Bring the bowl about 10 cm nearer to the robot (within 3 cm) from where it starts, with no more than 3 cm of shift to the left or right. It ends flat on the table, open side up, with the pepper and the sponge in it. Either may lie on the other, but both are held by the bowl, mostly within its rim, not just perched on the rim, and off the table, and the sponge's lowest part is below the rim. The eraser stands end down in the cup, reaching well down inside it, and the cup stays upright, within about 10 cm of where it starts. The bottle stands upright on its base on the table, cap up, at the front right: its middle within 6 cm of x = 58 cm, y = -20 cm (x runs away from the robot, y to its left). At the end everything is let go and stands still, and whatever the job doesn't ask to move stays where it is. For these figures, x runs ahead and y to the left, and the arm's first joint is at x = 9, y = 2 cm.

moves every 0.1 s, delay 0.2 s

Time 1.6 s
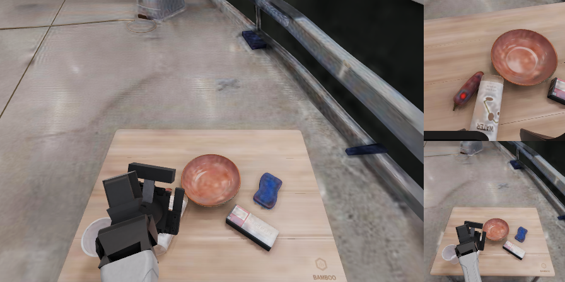C549 R460644314511573567598504480074

R499541502492511497500
R502538499493509496500
R502535498493507496500
R501534498494505496500
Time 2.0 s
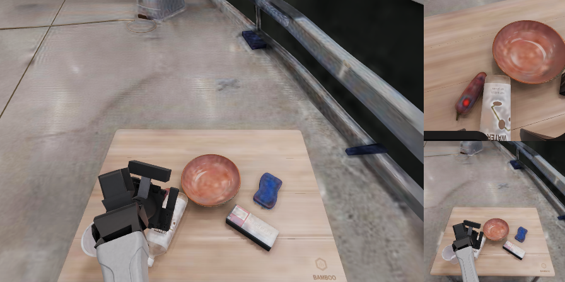C549 R457652318517575564595504470074

R500533498494504496500
R500530497494503496500
R500530498494502496500
R500531498495502497500
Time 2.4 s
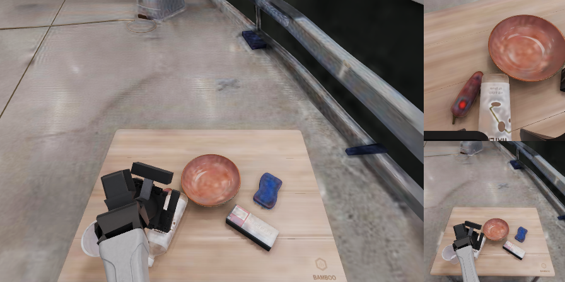C549 R458655318519576562594503467074

R500531499495502497500
R501529499496501497500
R501529498495501497500
R502530497495501496500
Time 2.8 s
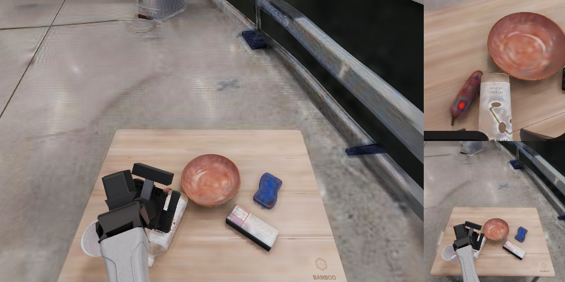C549 R457656319519576562594504466074

R502531495494501496500
R502531495494501496500
R503531494493501496500
R503532493493501496500
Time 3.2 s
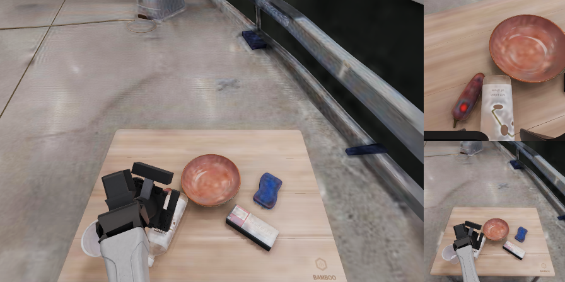C549 R457656320519575563594505466074

R503532493493501495500
R503532493493501495500
R503532493493501495500
R503532493493501496500
R503532493493501496500
R502528494493501496500
R502522495495501497500
R501518495496501497500
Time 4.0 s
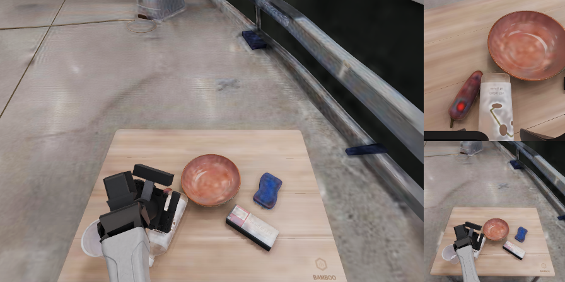C549 R457659319520577561594503466074

R501515495496501497500
R501516495496501497500
R501515495496501498500
R501516495496501498500
